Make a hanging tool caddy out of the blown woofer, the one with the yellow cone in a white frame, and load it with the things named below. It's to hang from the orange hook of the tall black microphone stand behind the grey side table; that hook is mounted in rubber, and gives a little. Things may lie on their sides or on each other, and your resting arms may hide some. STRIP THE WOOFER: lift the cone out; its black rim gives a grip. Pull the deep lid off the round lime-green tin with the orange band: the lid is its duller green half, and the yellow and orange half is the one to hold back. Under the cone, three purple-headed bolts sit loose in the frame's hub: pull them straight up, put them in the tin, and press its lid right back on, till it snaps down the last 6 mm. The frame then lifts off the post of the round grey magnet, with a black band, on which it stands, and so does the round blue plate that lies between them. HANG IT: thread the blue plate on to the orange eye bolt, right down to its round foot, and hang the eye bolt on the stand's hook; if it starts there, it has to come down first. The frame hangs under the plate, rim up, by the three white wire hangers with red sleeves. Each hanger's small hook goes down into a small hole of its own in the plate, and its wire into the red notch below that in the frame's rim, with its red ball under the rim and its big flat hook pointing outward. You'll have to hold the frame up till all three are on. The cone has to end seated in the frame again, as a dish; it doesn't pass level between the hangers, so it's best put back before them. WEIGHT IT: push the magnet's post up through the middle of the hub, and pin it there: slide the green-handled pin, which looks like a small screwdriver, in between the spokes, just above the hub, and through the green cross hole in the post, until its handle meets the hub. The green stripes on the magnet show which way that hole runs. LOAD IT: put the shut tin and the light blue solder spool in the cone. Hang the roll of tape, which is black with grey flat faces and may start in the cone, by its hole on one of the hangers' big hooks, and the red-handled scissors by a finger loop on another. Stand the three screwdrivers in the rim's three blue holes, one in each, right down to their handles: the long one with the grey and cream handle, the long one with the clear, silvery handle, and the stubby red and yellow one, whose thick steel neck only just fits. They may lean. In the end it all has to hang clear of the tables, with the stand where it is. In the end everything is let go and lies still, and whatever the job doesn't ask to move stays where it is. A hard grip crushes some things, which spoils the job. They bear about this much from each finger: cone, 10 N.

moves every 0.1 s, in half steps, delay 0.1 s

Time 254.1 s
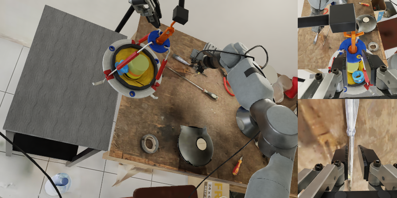C557 R667730395509593534531464588017e655622285 L563618343571570491487500401022e455561278

R501510502
R501510502
R501510502
R501508502
R501504502500500500483
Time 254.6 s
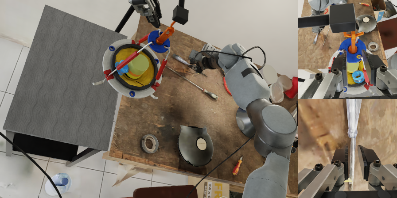C557 R667732395509593534531464588017e654624286 L563618343571570491487500401022e455561278

R500502500500500500483
R500502500500500500491
R502500499500500500494
R502500499500500500494
R500500500500500500494
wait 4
R502470499
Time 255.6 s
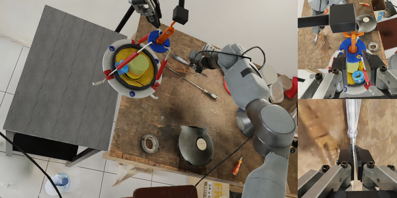C557 R667732395509593535531464588007e654624286 L563618343571570491487500401022e455561278

R502442499
R484442482501490502494
R463462459501482502494
R463486459498486501494
R455496457498484501494
